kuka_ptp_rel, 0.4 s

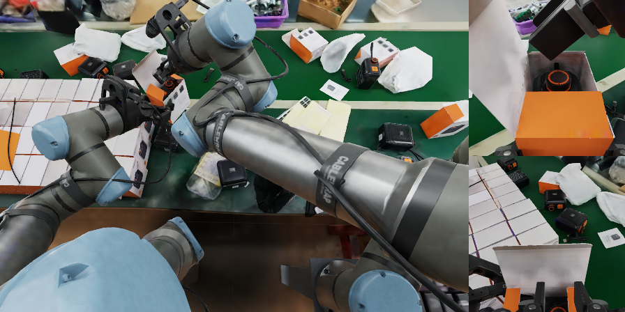R joints -39 -105 -103 -17 98 -5, 530 216 280, 36 64 -68, 86 -51 -4, 30. L joints -52 -78 -148 -16 42 55, 486 234 196, 71 -41 -56, -51 -86 -2, 62. Camera 76 8 752, 40 2 -92, 2 -100 -2

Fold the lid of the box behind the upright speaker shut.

R: PTP_REL {A1 1.07, A2 -2.93, A3 17.61, A4 -31.12, A5 -2.38, A6 -0.95}
R: GRIP(29.9)
L: GRIP(22.5)
